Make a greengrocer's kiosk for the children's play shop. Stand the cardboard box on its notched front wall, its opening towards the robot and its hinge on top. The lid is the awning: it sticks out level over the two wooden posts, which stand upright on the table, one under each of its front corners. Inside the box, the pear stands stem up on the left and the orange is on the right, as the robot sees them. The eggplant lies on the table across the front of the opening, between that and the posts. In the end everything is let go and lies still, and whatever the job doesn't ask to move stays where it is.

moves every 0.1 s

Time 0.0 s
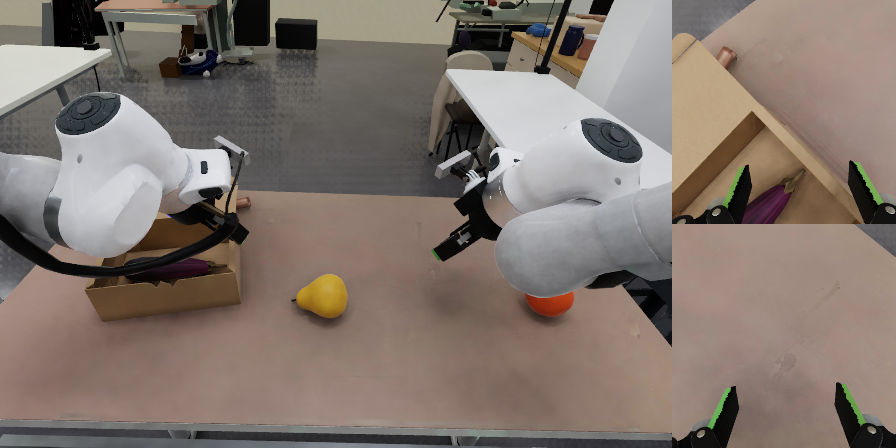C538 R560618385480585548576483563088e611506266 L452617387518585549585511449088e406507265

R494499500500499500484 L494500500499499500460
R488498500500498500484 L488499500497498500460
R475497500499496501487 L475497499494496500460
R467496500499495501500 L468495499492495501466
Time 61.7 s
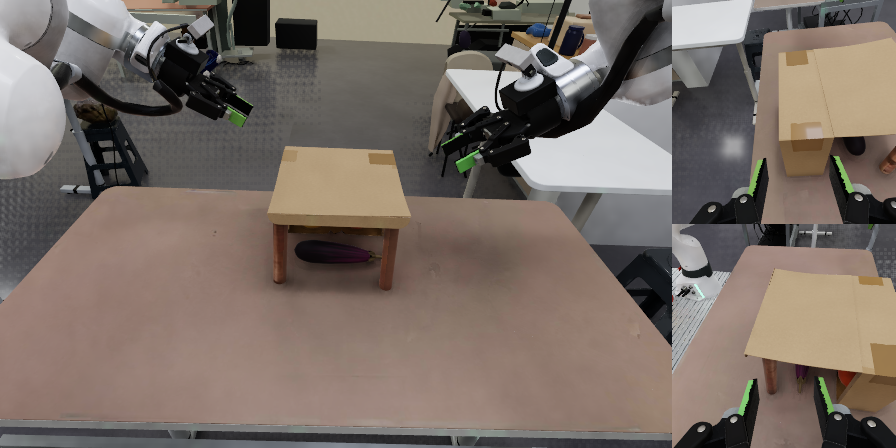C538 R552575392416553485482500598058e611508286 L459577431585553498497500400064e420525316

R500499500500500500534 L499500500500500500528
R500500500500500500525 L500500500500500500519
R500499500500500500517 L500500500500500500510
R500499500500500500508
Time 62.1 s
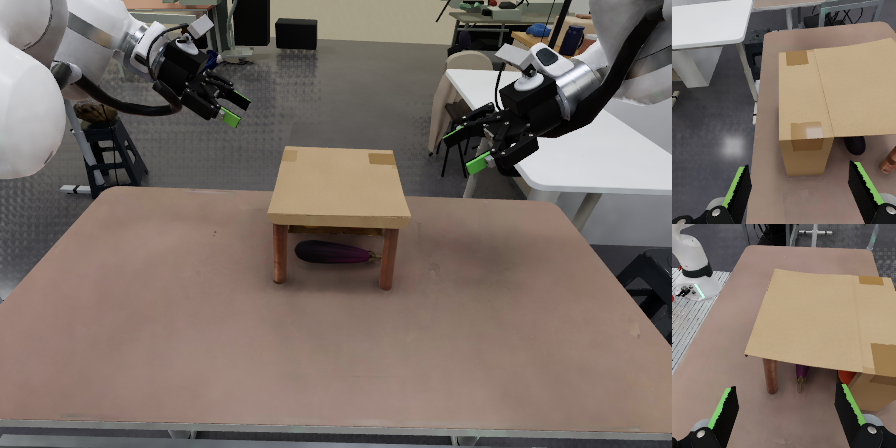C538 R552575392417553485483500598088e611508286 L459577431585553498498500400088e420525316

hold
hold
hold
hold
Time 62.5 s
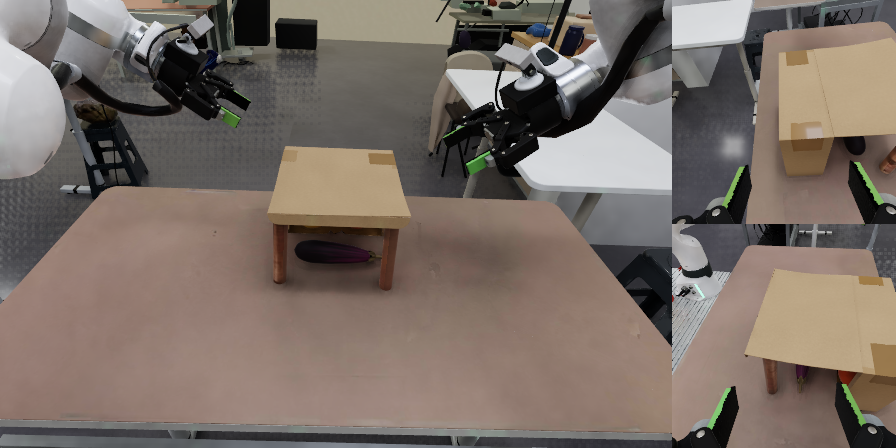C538 R552575392417553485483500598088e611508286 L459577431585553498498500400088e420525316

hold
hold
hold
hold
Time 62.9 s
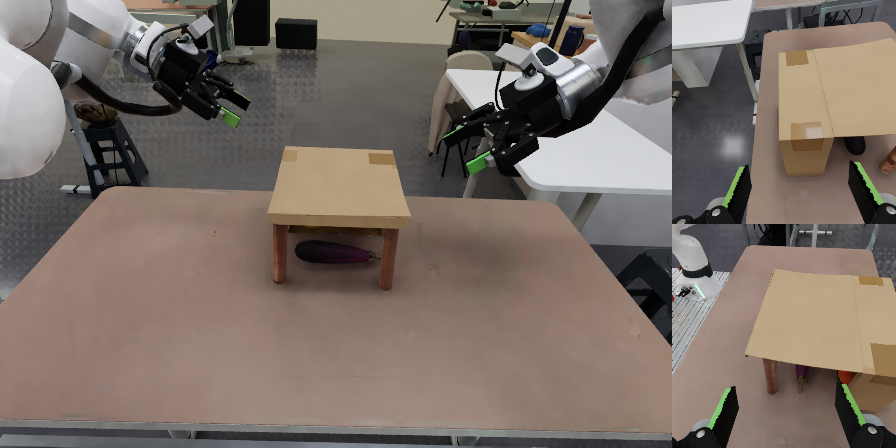C538 R552575392417553485483500598088e611508286 L459577431585553498498500400088e420525316

hold
hold
hold
hold
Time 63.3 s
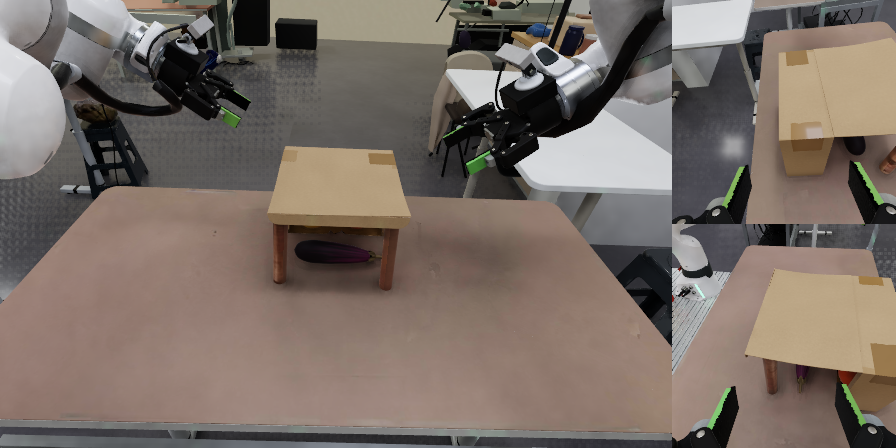C538 R552575392417553485483500598088e611508286 L459577431585553498498500400088e420525316

done
